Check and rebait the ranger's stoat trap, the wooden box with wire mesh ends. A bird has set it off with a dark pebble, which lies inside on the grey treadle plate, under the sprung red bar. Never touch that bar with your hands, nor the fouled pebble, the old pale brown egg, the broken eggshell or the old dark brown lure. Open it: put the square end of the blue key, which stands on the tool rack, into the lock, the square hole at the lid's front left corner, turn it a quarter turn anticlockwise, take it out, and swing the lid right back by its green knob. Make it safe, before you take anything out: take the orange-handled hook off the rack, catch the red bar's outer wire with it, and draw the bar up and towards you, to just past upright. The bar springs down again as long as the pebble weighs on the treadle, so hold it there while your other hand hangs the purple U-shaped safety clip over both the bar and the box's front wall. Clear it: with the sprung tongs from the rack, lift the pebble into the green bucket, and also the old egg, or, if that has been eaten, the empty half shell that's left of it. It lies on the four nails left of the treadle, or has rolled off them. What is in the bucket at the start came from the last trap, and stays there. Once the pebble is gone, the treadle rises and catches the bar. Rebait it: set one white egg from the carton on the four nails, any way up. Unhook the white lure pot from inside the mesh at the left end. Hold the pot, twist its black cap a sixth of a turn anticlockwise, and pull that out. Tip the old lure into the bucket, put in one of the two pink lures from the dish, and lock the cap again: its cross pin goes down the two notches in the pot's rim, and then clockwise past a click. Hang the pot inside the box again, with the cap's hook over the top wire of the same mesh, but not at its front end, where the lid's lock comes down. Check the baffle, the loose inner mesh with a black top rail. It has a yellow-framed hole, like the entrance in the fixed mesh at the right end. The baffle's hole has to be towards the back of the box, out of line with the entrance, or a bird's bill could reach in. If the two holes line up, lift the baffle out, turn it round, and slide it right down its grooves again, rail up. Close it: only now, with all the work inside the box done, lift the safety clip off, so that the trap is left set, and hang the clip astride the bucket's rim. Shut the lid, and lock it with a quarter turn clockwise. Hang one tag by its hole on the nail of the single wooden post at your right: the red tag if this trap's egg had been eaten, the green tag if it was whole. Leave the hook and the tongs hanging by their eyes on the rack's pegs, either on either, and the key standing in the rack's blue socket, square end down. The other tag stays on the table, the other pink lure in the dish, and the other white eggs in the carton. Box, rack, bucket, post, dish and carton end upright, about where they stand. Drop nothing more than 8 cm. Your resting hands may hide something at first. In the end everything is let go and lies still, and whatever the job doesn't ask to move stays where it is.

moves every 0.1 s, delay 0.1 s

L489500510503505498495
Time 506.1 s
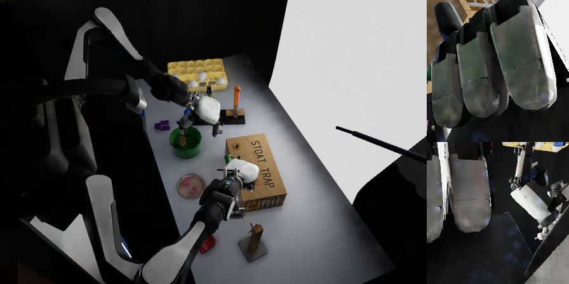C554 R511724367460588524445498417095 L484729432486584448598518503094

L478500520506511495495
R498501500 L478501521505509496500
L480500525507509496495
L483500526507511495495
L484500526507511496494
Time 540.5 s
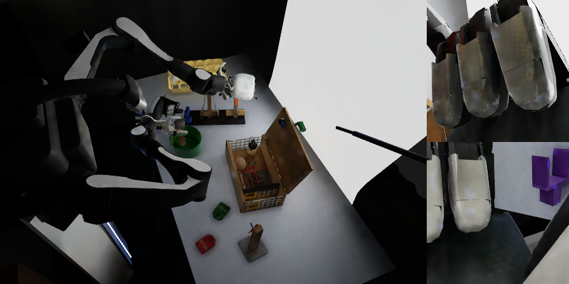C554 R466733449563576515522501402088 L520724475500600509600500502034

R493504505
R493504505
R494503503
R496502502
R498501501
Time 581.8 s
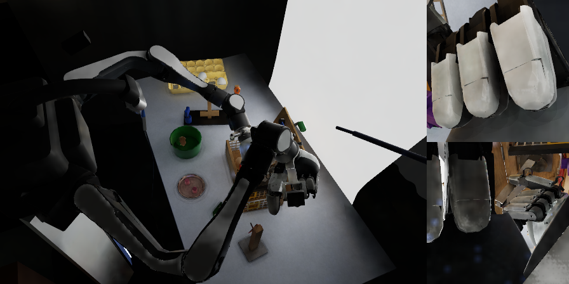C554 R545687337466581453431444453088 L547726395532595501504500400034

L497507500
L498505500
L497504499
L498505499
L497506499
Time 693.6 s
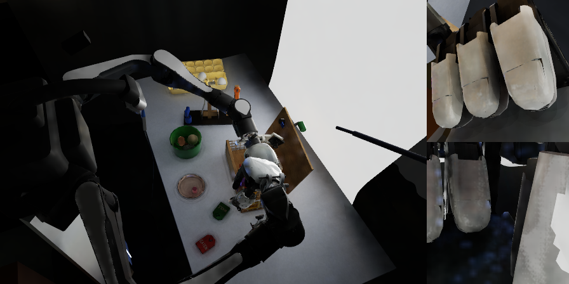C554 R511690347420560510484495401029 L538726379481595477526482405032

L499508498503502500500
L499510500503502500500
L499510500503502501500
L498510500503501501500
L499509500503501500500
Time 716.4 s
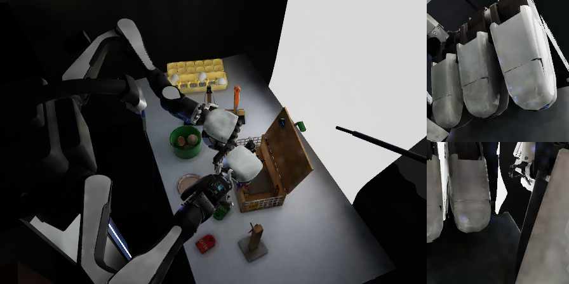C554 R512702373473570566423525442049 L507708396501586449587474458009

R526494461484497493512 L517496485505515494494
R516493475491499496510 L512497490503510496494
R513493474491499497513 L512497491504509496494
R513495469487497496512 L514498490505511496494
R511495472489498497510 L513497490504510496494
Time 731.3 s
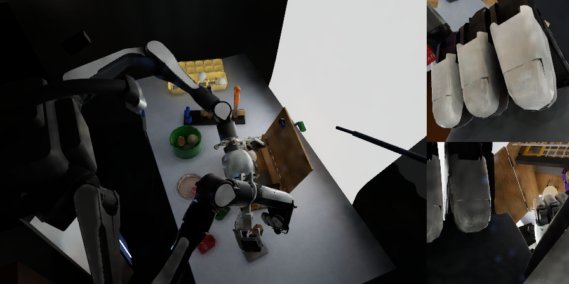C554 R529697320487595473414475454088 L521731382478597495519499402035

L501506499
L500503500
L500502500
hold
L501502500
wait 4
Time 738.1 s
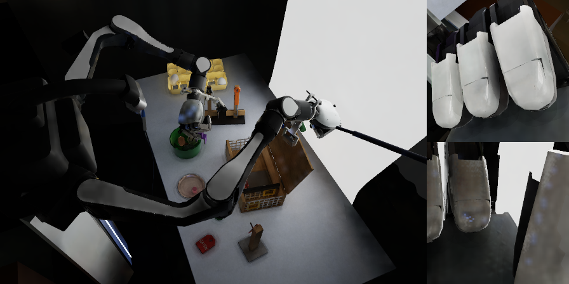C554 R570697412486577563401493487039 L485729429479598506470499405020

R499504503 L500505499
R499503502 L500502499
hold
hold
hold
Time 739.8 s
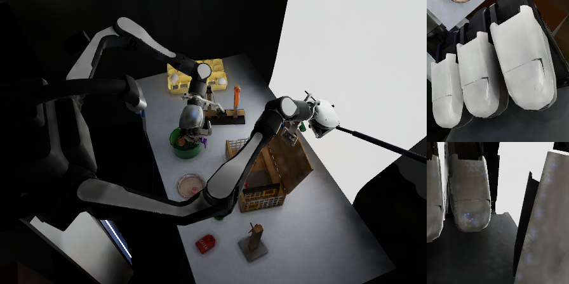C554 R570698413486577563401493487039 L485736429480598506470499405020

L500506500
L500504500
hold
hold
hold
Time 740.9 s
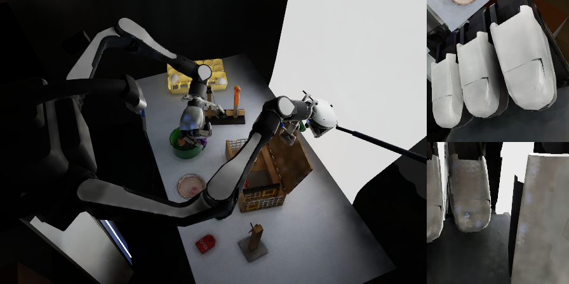C554 R567697413488577563401495487018 L486735429480598506470499405030

R466490491501499498492 L505473512500493498509
R463493491 L507477520501487498508
R466495491500499499490 L506481522502486498507
R465499491500499498490 L502488525501486497508
R463503491500500497490 L496493527501485498507
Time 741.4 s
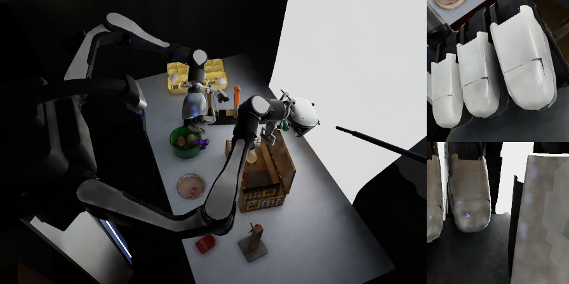C554 R551694410491576564401499487018 L489723436483598503486500401036

R465505492 L494497527501486499506
R464509491500499498490 L492498529502486498508
R463512491 L491499531501485497507
R465513492500499499490 L491499529501486498506
R467517492499499499490 L490499530502485499508
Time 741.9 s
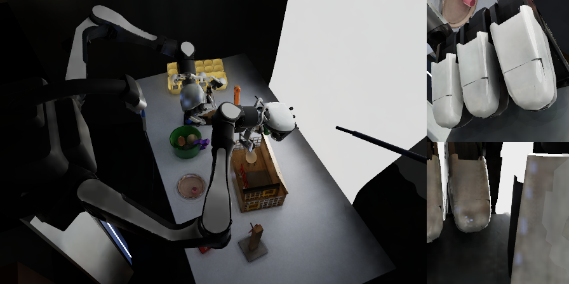C554 R537696407495576565401504488017 L487723447486599500507501400040

R466522492499499498490 L490499530502485498507
R468522492 L490500528501486498506
R469527492498499500490 L489500529501486499508
R470530494499499498490 L489500530501485499507
R473530494 L489500527501486499507
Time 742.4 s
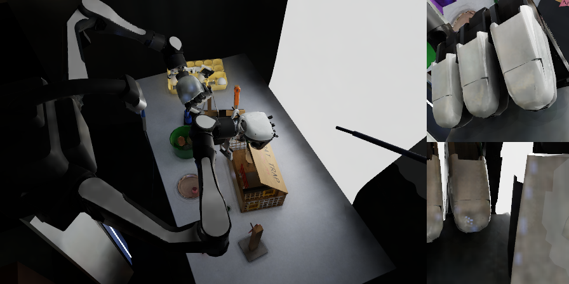C554 R524703404499575567401509488017 L484722460491600498530501405044

R473536494498499500490 L488502528501485499508
R477537495 L487503528501485499507
R481534496498499498490 L486503525501486500506
R486534497498499498490 L485505524501486500508
R491531497499499497490 L485507521501486499507
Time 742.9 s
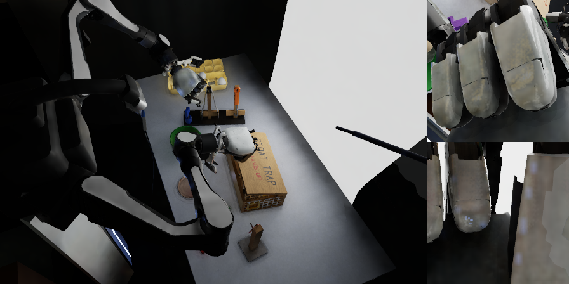C554 R512719402499575566401510487017 L480723474497600499554501416048

R493528498 L485508518500487500506
R497518498 L489506509499492501505
R499510499500500498490 L490507505499494501507
R500505500 L490508504500494500507
R500504500 L489510504500494500507
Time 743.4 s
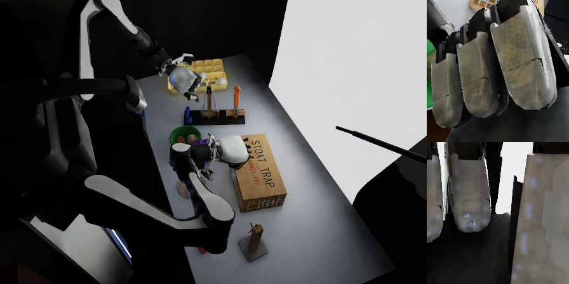C554 R510728402500575566402512486017 L475726481499600500567501426052

R501503500 L490509501499495500506
R502502499 L492508500498496500505
R502502499 L493507500499497500500
L494506500499497500500
R501501500 L494506500499497501500
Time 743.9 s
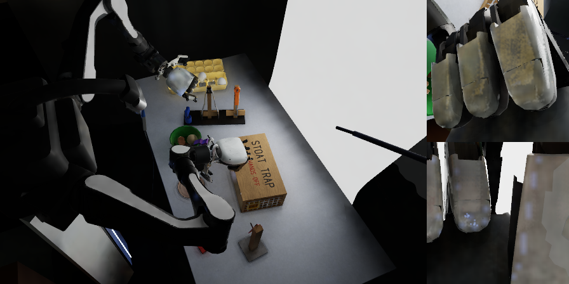C554 R509729402500575566402512486017 L472729482500600500572500430053

R501501500 L494506500499497500500
L496504499
R502500500 L497503498
R502500500 L499501498
R502500500500501499522
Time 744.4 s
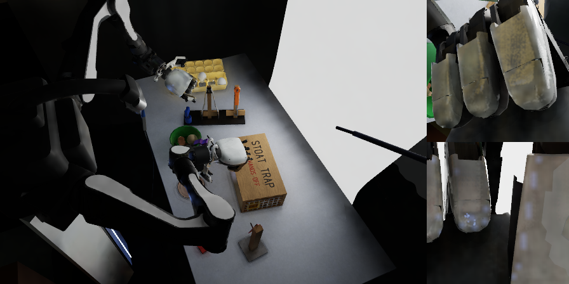C554 R509729402500575566402513486017 L470730483500600500574500433053

R502500500500501499522
R502500500500501499516
R500500499500500500511
R499500499500500500508
R499500499500500500506
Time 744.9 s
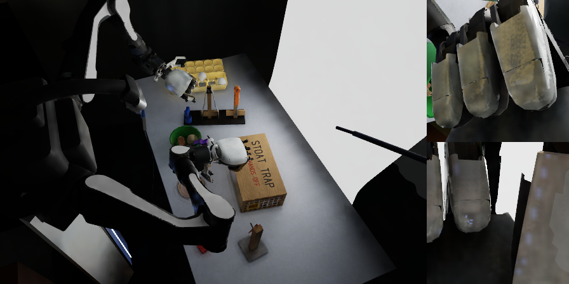C554 R510729402502575566402514487028 L470730483500600500574499433053

R499500500500500500505
R500500500500500500505
R500500500500500500505
R499500499499500500505
R499500499499500500505
R499499500500500500505
R499499500500500500505
R499489492500500500516 L500500492500492500496
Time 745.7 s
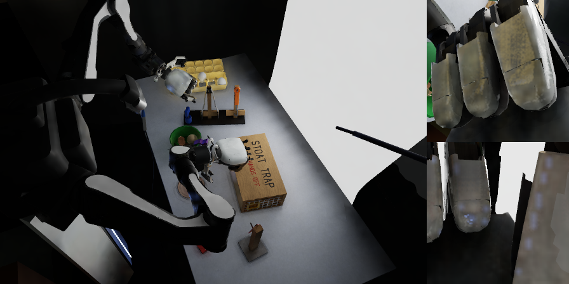C554 R510730402502575566402514487029 L470730483500600500574499433053

R499479483500500500516 L500500483500484500500
R503470476498498499527 L499500477499480500492
R507467472496497498522 L498499477499481500493
R508474478498499499517 L498500483499487501494
R512481482494496497515 L498503481498486501490
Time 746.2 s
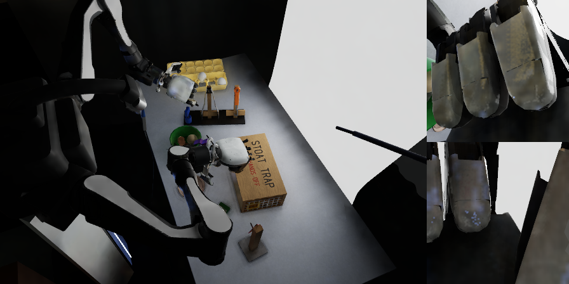C554 R510721394500578562402514483049 L470731476501600500588499453049

R515486484488492496512 L499505480499482500491
R516486487487490496512 L498514477497484500490
R518486487487490496510 L497523477496488501494
R518486488487490496511 L498528486497494501500
R518486488487491496509 L500527492497498500500
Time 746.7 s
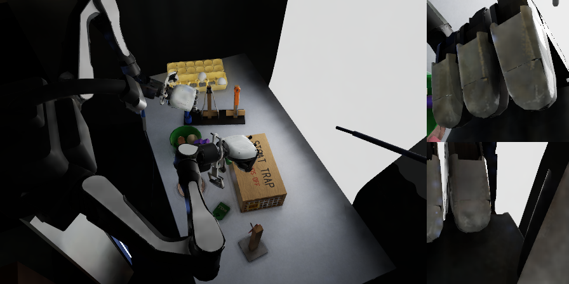C554 R515716387496591542408513463060 L469736469500600501597500475038

R518486488488491496511 L500517499
R517487489488490496509 L500507502
R517487489487490496511
R516487489487490496510 L502499502
R516487490488490496511 L501499502
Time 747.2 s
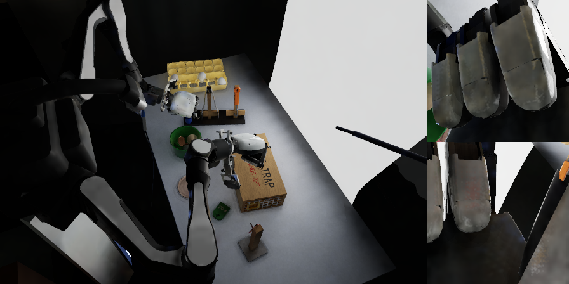C554 R523712380497599515417506444068 L469742468500600499597500476038

R516487489488490496510 L501499502
R516488489487490496511
R516488489487491496509
R516488489487491496511
R515488489487490496509
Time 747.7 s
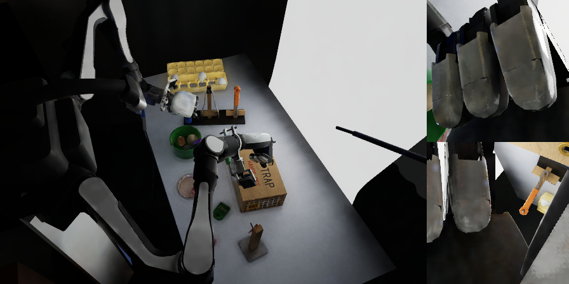C554 R530707374504599486431493428078 L469742468500600499597500476038

R510492494493495498507
R509493495495496498509
R509494493492494498508
R508494493492494498507
R506495496496497498505
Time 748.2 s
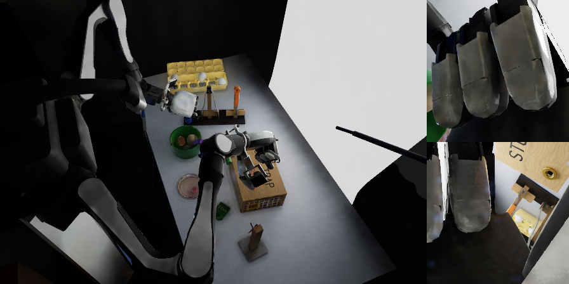C554 R534705371510596473439484422084 L469742468500600499597500476038

R504496496497498499508
R504496496495497499508
R505496495495497499507
R505496496495497499505
R504496496495496499505
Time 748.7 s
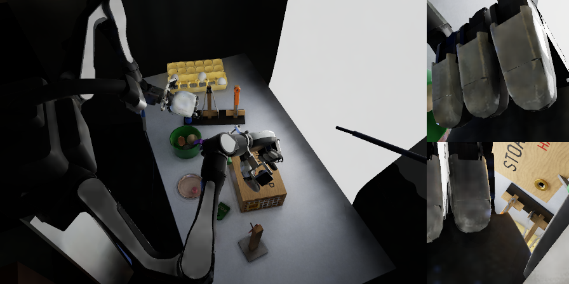C554 R537703368514593466443479420087 L469742468500600499597500476038

R504496496496497499500
R502497498
R501498499
L500500500500500500464
L500500500500500500464
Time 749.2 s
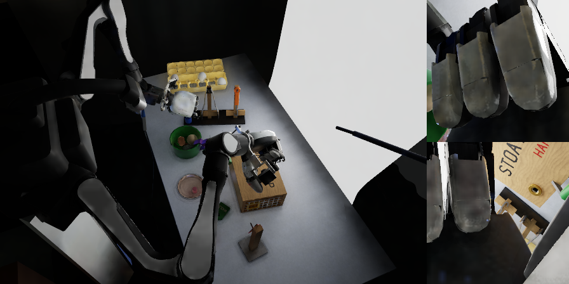C554 R538702368516591462446476420088 L469742468500600499597500476025

L500500500500500500477
L500500500500500500492
L500500500500500500492
L500500500500500500492
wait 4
L500488499
L500476499
L501460499500501500492
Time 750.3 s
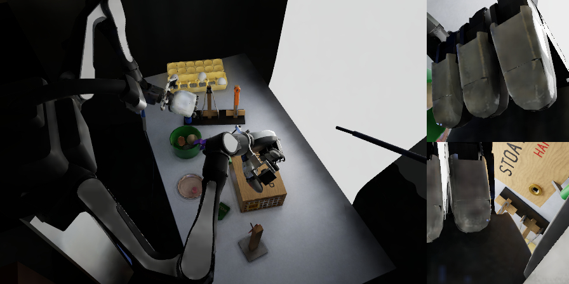C554 R538702367516591462446476420088 L469739468500600500597500475011

L502450499499502500492
L507445495496505499492
L512443492494507497492
L519458488492506497492
L523473485491504498492
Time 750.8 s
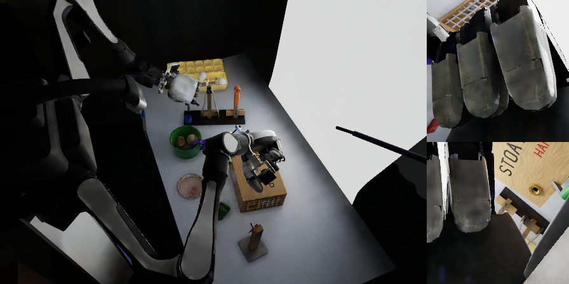C554 R538702367516591462446476420088 L473719463500600491594497467011

L520487484492503500492
L522493480494503502492
L525497475494503504492
L529498469492504505492
L529499466494504507492
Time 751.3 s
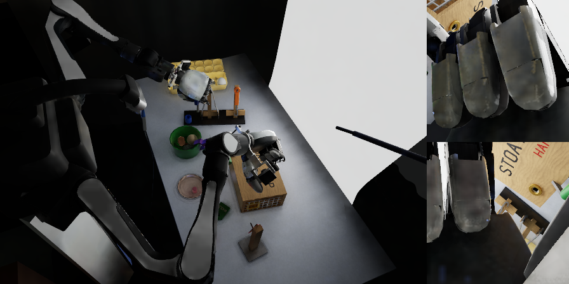C554 R538702367516591462446476420088 L483713455496598480593496463011

L529500466497504510492
L531499468501505510492
L531499466503500509492
L530499465506497509492
L528498468509498507492
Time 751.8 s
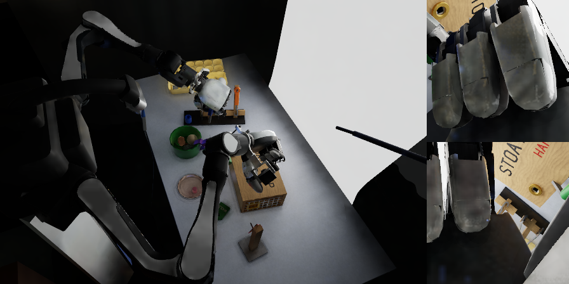C554 R538702367516591462446476420088 L496713442481596478592510463011

L528498466508493505492
L529499466510489502492
L520499475508494500492
L518500474507493498492
L518501475506486496492
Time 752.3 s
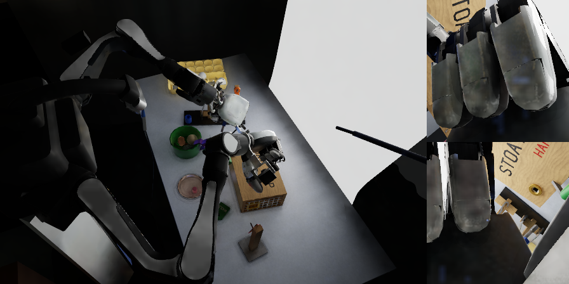C554 R538702367516591462446476420088 L508713430478597488596519481011

L521501476508485493492
L518501473507487492492
L511501480504492494492
L509504484504491494492
L508506487503489492492
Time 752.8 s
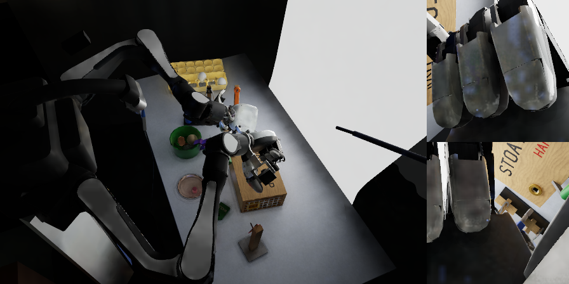C554 R538702367516591462446476420089 L515713422490599495600510502011

L506506491503491493492
L503508491502495497492
L502509495501497498492
L501509497500497498492
L500508497500497499492
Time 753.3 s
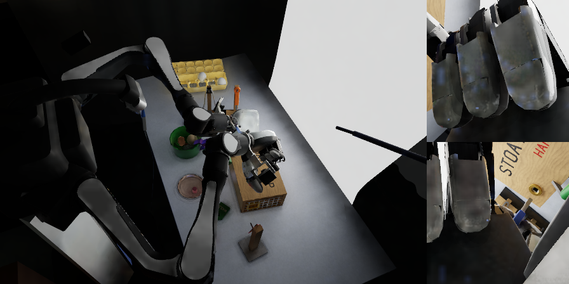C554 R538702367516591462446476420089 L517716420498600499599502513011

L500508497501496499492
L501508497501496498492
L501507497500497498492
L501504497
L500502498
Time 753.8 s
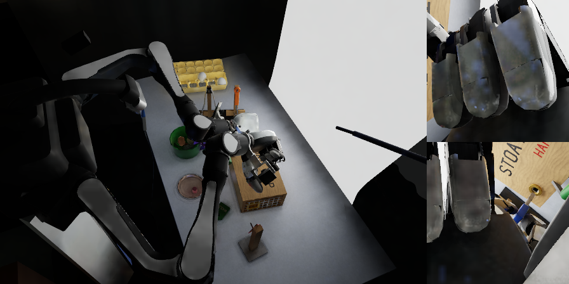C554 R538702367516591462446476420089 L517719420500600501598500518011

L500501498
L500501498
L500501498
L500501498
L500501498
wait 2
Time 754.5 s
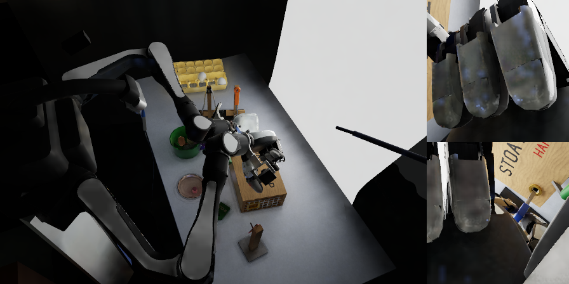C554 R538702367516591462446476420089 L517719419500600500598500519011

hold
L501502499
L501505499
L501506499
L500506500
